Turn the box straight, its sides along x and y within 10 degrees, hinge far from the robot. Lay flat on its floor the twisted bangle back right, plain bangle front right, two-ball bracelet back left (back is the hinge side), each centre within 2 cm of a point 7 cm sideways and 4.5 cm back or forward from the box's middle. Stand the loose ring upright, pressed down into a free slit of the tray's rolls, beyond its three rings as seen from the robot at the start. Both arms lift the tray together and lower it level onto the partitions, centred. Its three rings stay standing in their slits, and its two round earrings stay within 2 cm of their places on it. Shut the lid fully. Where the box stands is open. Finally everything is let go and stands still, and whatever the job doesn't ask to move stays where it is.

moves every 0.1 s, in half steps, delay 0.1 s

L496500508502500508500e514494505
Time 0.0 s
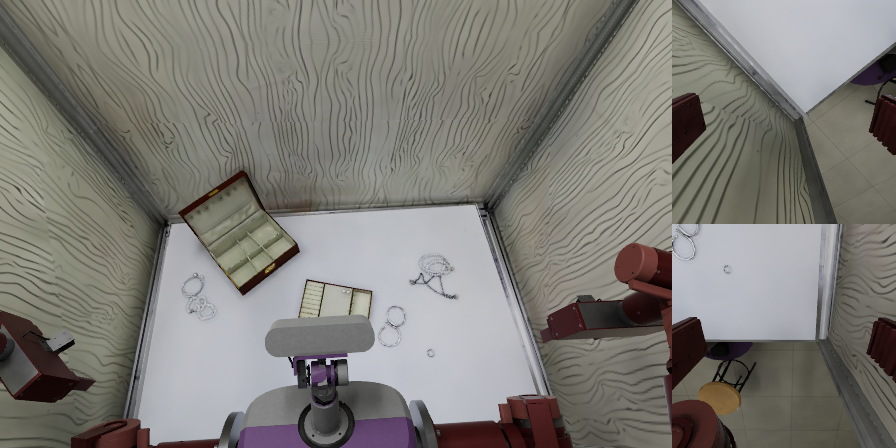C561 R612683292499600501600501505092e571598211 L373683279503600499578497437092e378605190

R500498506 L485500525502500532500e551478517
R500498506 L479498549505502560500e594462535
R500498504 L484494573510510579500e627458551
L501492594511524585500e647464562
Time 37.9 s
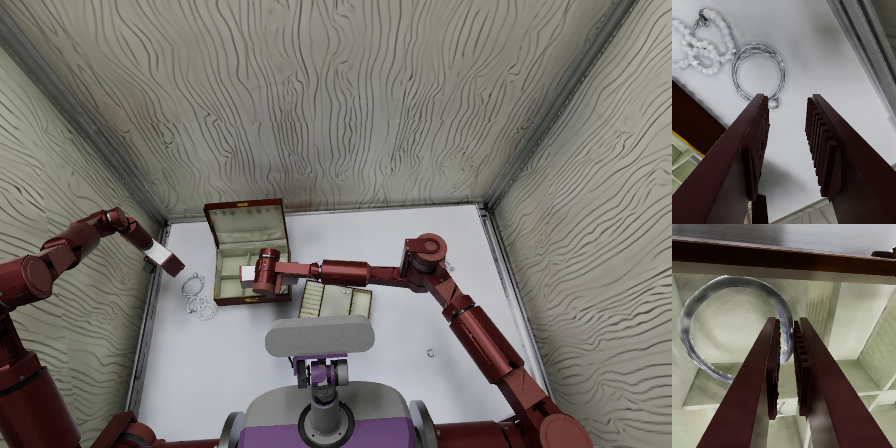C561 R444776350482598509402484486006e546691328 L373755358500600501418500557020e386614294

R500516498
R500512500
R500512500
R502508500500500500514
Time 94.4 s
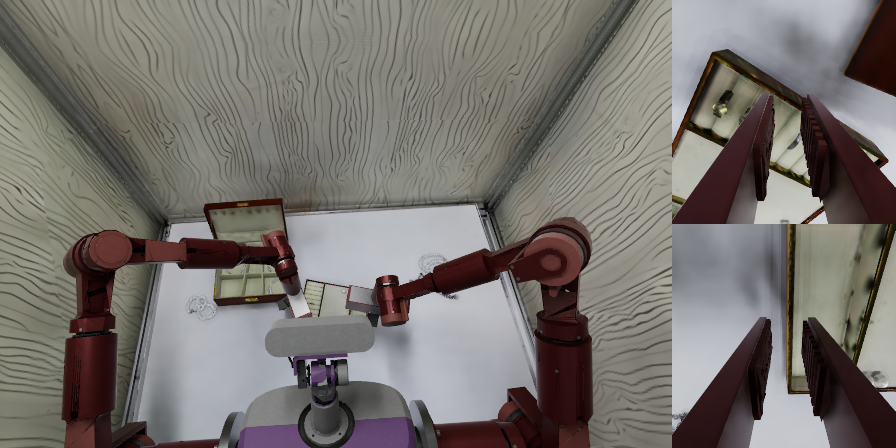C561 R523769326496600504402495518016e585623314 L469771332501600499452501588015e402635316

L500498500500404502500
L500498500500404500500
L500500502500402500500
L500492502502448500500
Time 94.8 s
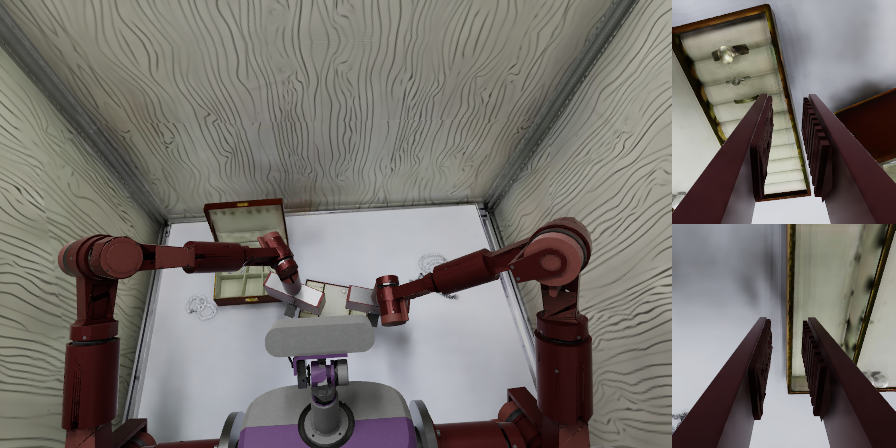C561 R523769326496600504402495518016e585623314 L469770331500600499404500529015e409628311

L500486500502492500500
L500490500
hold
hold
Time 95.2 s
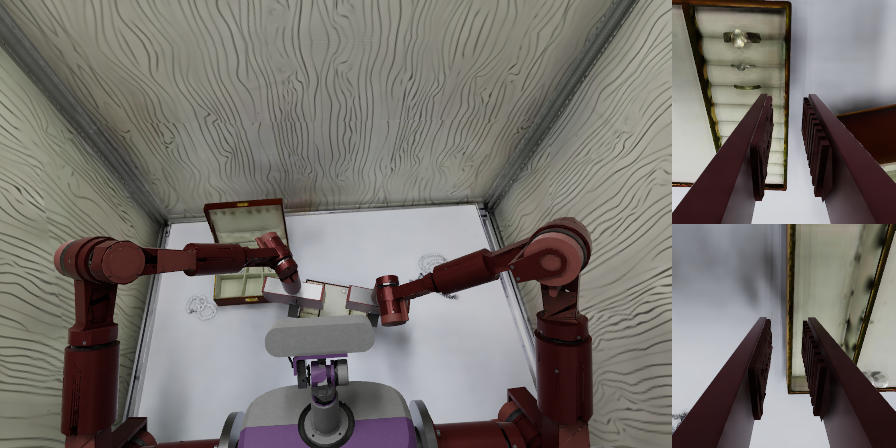C561 R523769326496600504402495518016e584623314 L469769332500600500401500516015e412626309

hold
R500508506 L500510500
R497514510 L500520500
R498512506 L500514500
R498512506 L500514498
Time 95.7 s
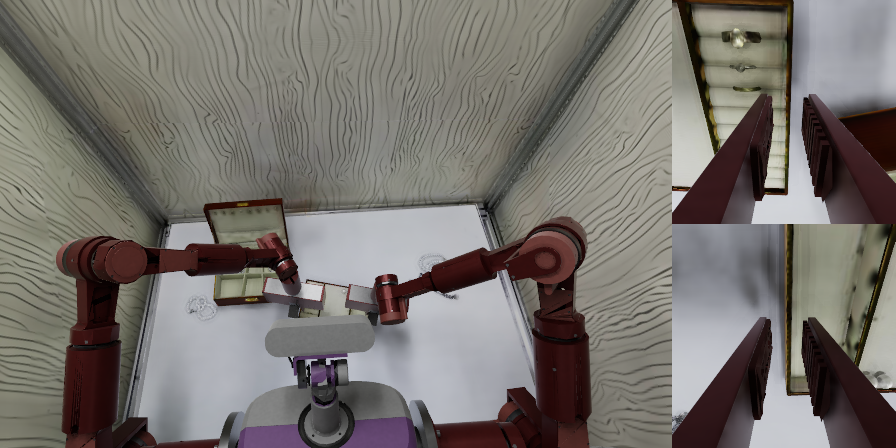C561 R523770328496600504402495519016e584624315 L470770332500600500401500516015e412627309

R500512508 L500516498
R500512506500498500500 L500516498
R498512504 L500514500
R500512504 L500512500
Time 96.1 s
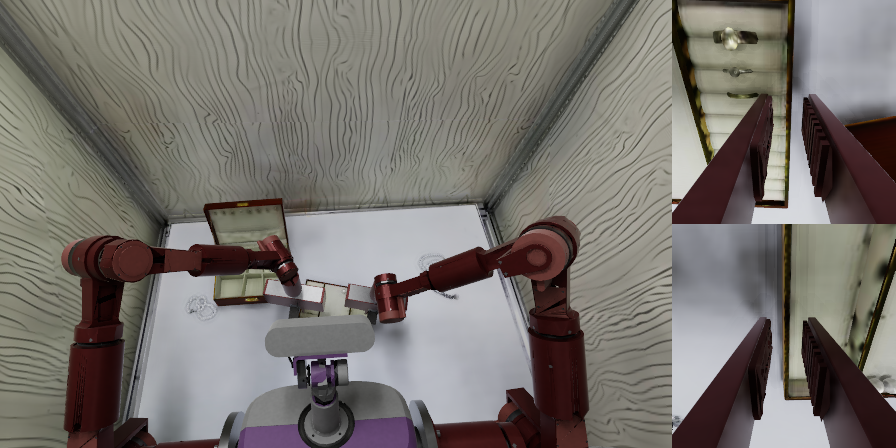C561 R522773329496600504402495518016e583626317 L470774331500600500401500516015e413628310

R500510502 L500512500
R500508500 L500510500
R500508500 L500506500
R500508500 L500504500
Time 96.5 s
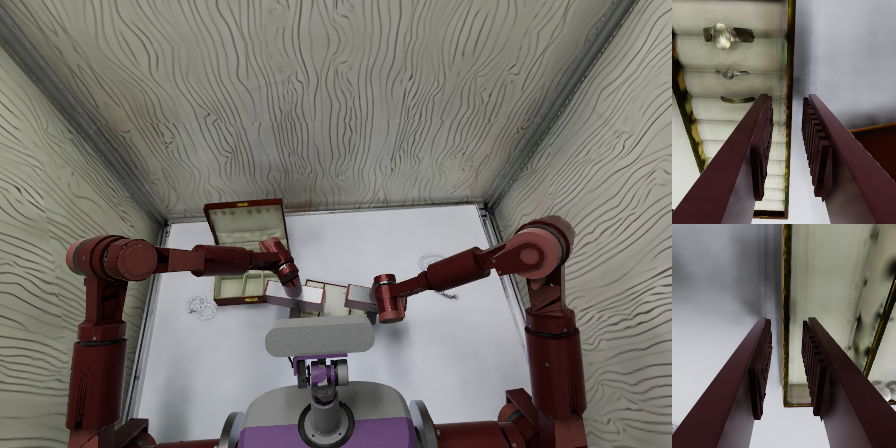C561 R522775330496600504402495517016e582627318 L470776332500600500401500516015e414630311

R500508500e505512510 L500504500e494508508
R500508500e507512510 Le494508508
R500504500 L502502498
R500504500
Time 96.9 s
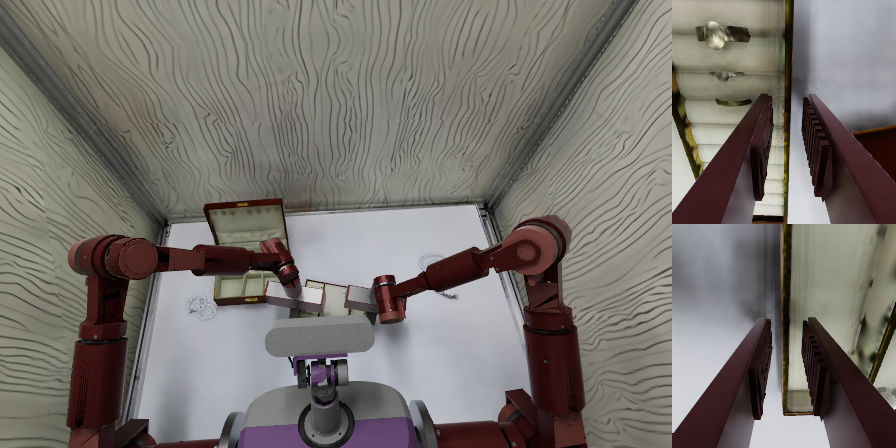C561 R522777330496600504402495517016e582629319 L469777332500600501401500516015e414631312

R500506500
hold
R500502500500500500494 L500500500500500500494
R500500500500500500494 L500500500500500500494
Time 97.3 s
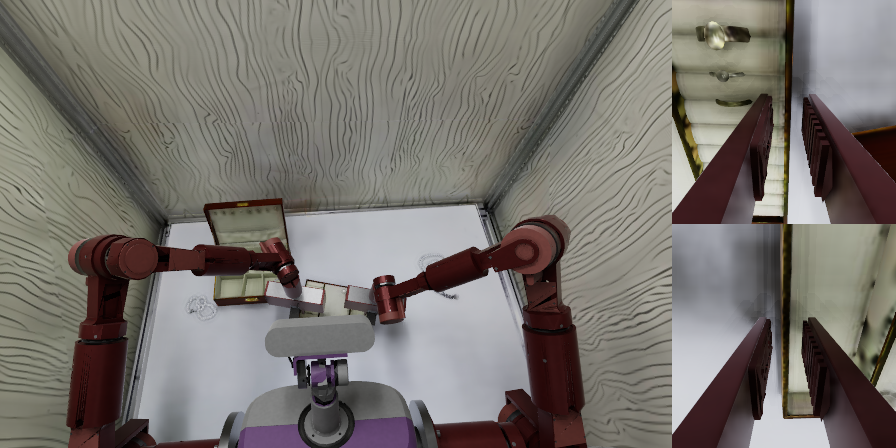C561 R522777330496600504402495517014e582629319 L469777332500600501401500516014e414631312

R500500500500500500493 L500500500500500500493
R500500500500500500494 L500500500500500500494
R500500500500500500495 L500500500500500500496
hold
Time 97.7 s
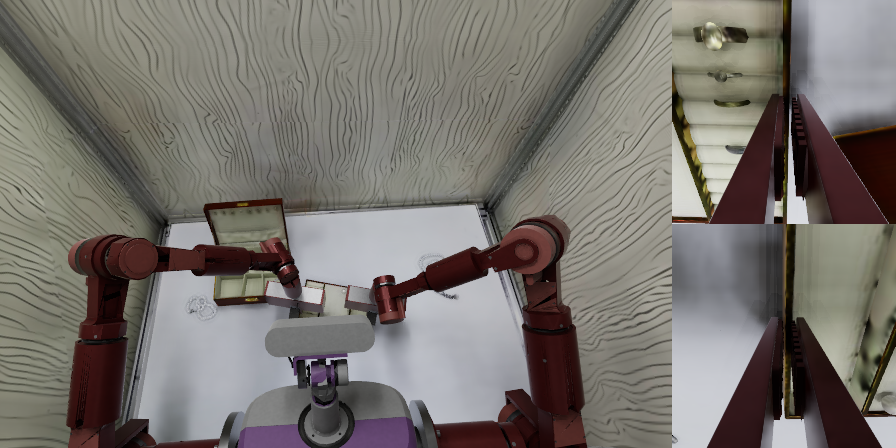C561 R523777330496600504402495517003e582629319 L469777332500600501401499516003e413631312

hold
L500500500500500500504
R500496500500500500504 L500498500
R500494500 L500494500
R500490500 L500488500
R500484500e516498499 L500484500
R500490500e514502501 L500490500
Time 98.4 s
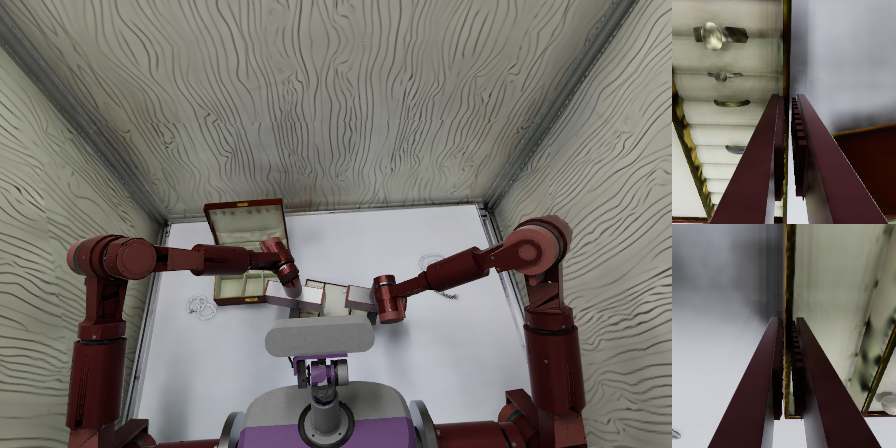C561 R523776330496600504402496517003e582629319 L469775332500600500401500517003e413630312

hold
hold
hold
R500490500 L500490500
R500478500 L500478500
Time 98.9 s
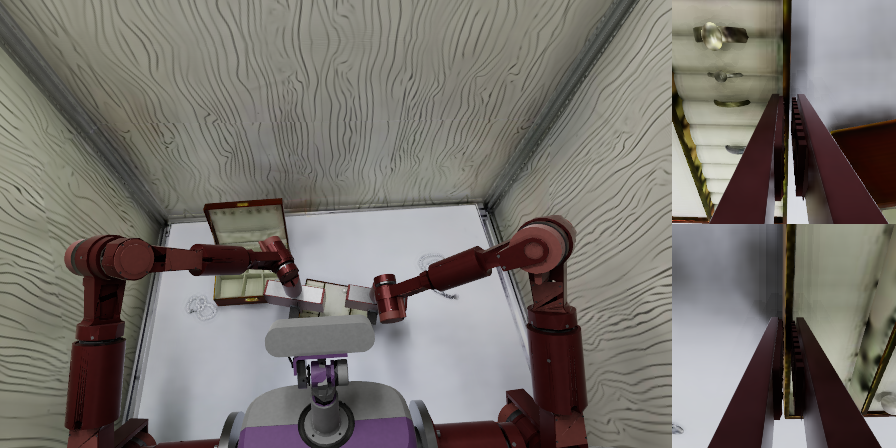C561 R523775330496600504402496517003e584628319 L469774331500600500401500516003e412629311

R500474500 L500474502
R500476500 L500476502
R500476502 L500476500
R500474502 L500474500
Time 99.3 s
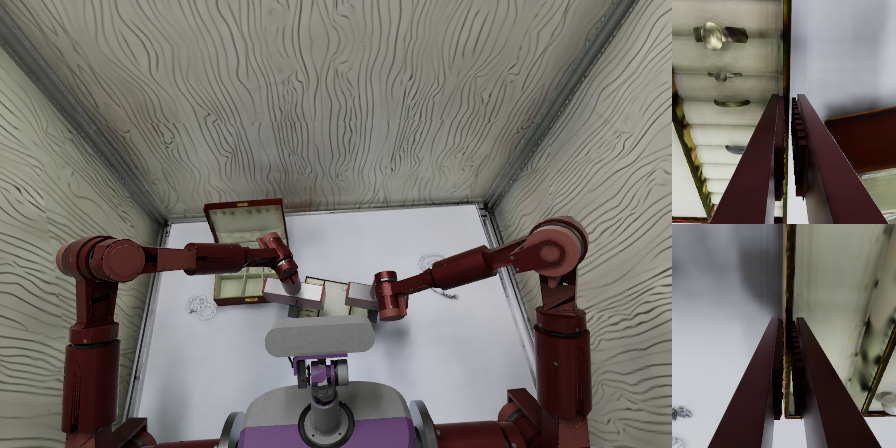C561 R523769330496600504402496517003e587626317 L469769332500600500401500516003e411626309

R500474500 L500474500
R498476500 L500474500
R498476502 L498476502
R498474502e503484484 L498476502
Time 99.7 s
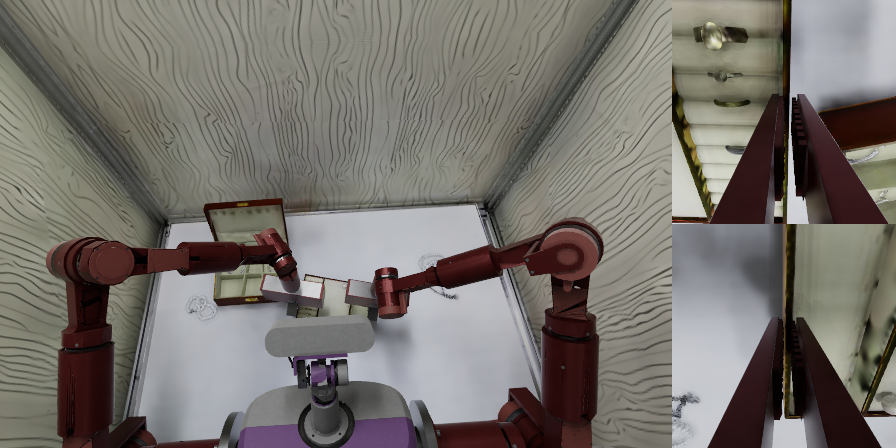C561 R523764330496600504402496517003e589624315 L469764331500600500401500516003e409624307

R492476504e497486488 L492478504
R486480507 L488480505
R481488511500498500500 L482486507500498500500
R479492513 L477492509
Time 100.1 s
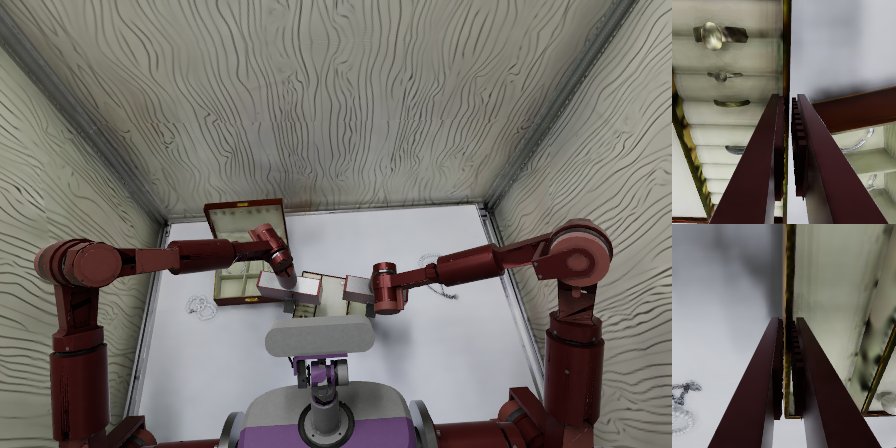C561 R521760331496600504401496516003e589622314 L467759332500600500401500516003e405621306

R477498511500498500500 L478496507500498500500
R477500511 L478498507500496500500
R477500511500498500500 L475500509
R477500511 L475500509
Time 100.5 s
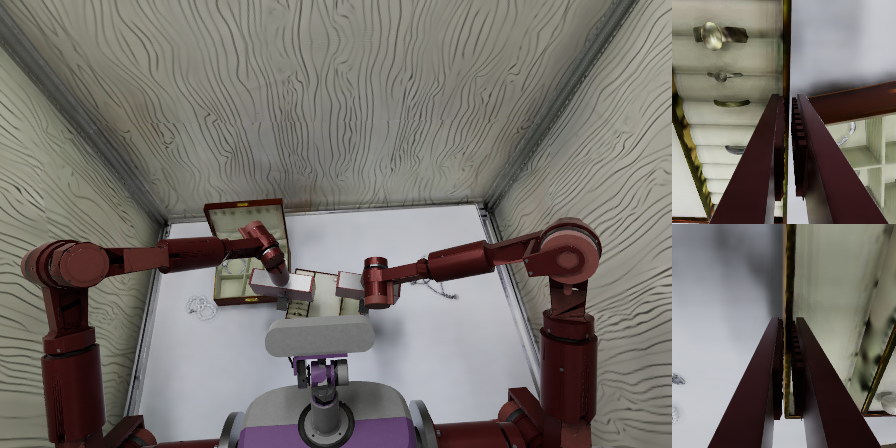C561 R516759333496600504401496515003e587624315 L462759334500600500401500514003e401621305

R475502513500498500500 L478500507500496500500
R475502513 L478500507
R477500511500498500500 L475500509
R477500511 L477500509500498500500
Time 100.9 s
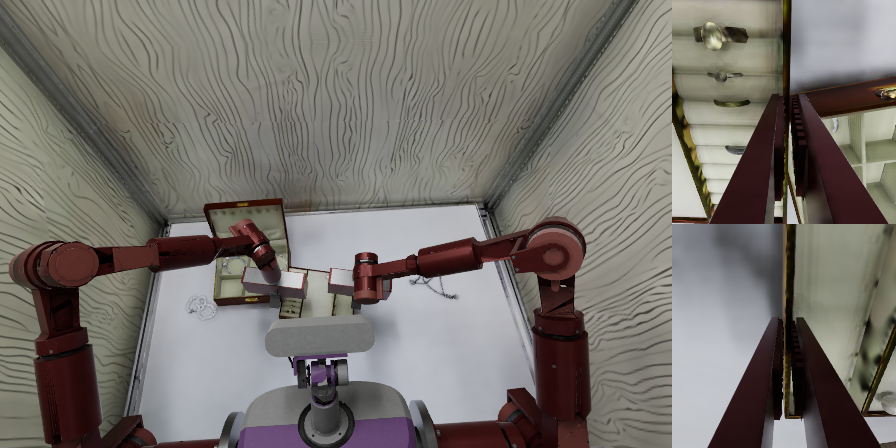C561 R511759336496600504401496513003e583626317 L457759336500600500401500512003e398621305

R477500513500496500500 L478498507
R477502513 L476498507500496500500
R477502511 L475500509
R477500511500498500500 L477500509
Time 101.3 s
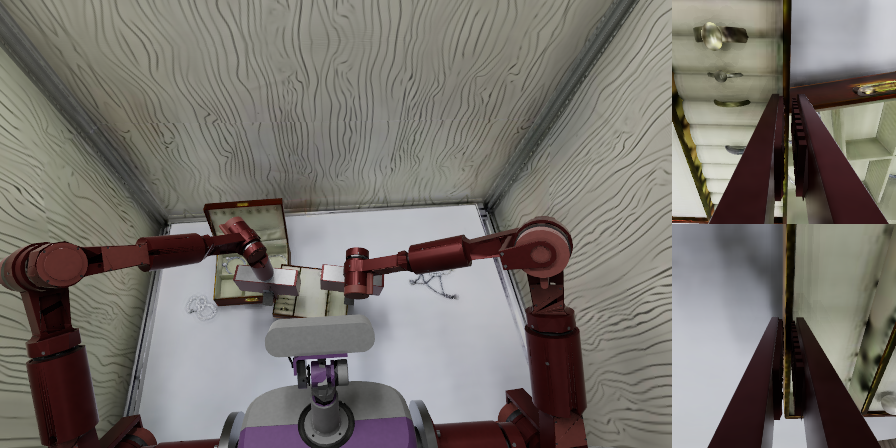C561 R506759339496600504401495510003e580629319 L452758337500600500400500510003e394620304

R475500511 L478500507500498500500
R477500511500498500500 L476500507
R477502513500498500500e495526518 L477500509500496500500
R477502513500496500500e497528518 L477500509
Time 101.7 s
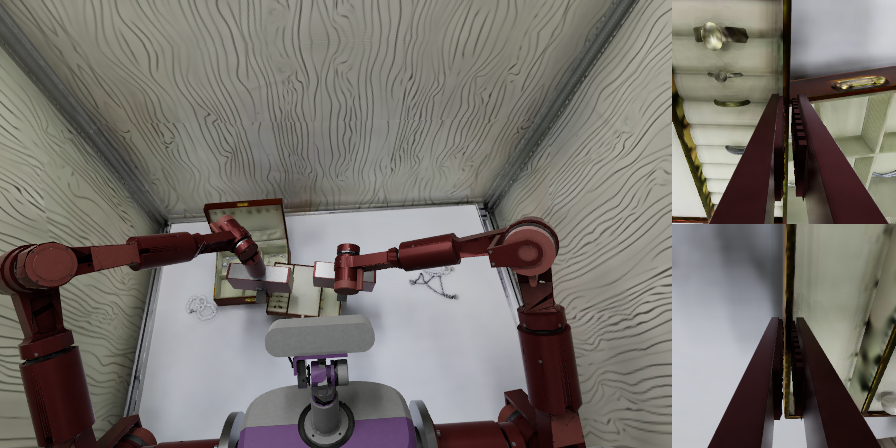C561 R501759341496600504400496509003e577631320 L447759339500600500400500508003e390620304

R486500505 L486500503
R490500505 L488500503
R486500507 L486500505500498500500
R486502507 L486500505
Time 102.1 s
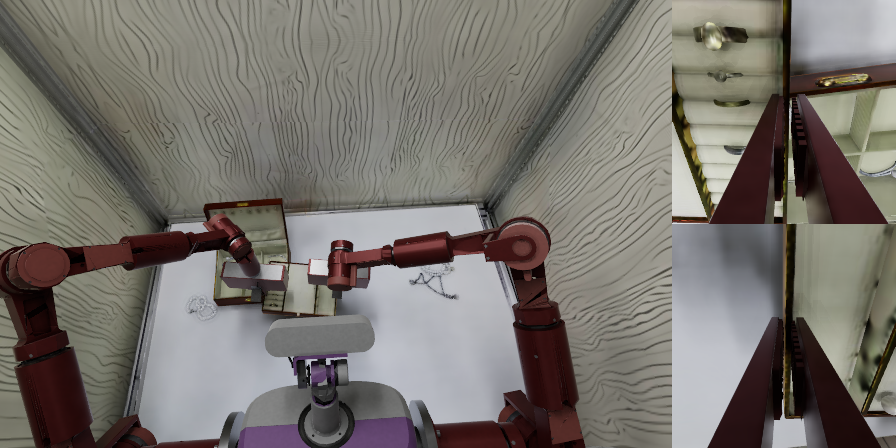C561 R497759343496600504400496507003e576635322 L444759340500600500400500507003e387621304

R486500507500498500500e499522514 L486500505
R486500505e501524514 L488498505
R488502505 L488498503500498500500
R490500505 L490500503
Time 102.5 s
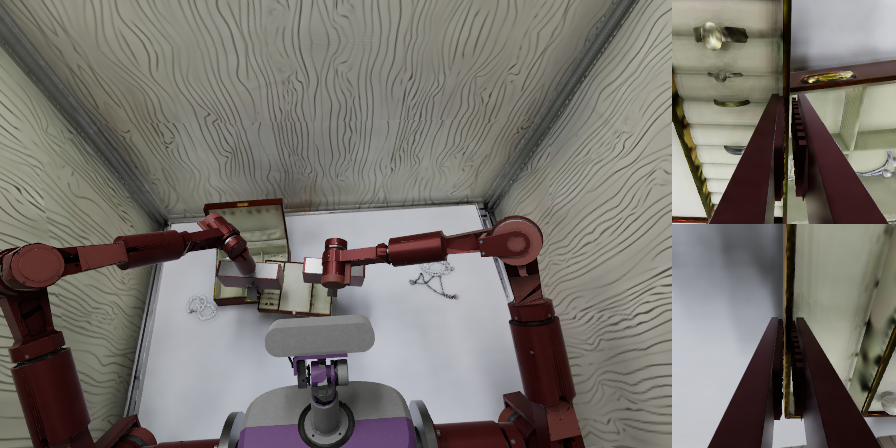C561 R494759345496600504400496506003e575638324 L441759341499600500400499506003e385621303

R490500505 L490500503
R492500506500498500500 L492500504
R492500504e503518510 L492500504
R494500504e503520512 L492500502500498500500
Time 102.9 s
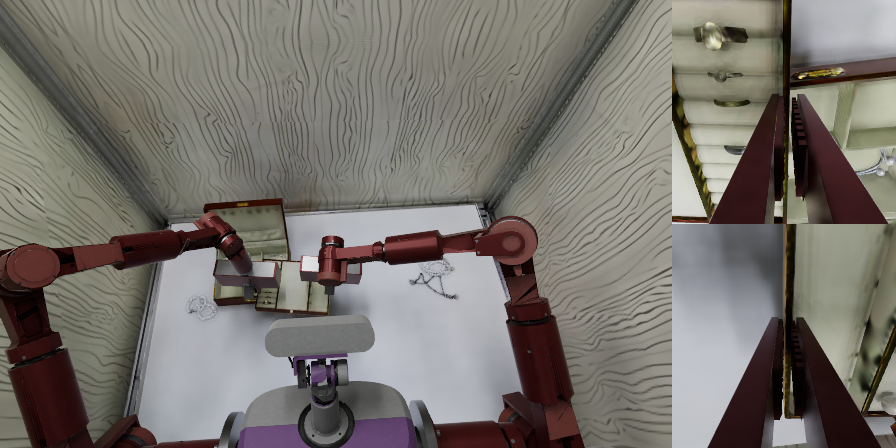C561 R492759346496600504400496506003e574640325 L439758342500600500400499505003e384621303

R494502504 L494500502
R494502502 L494500502
R494500502 L496500502
R496500502 L496500502
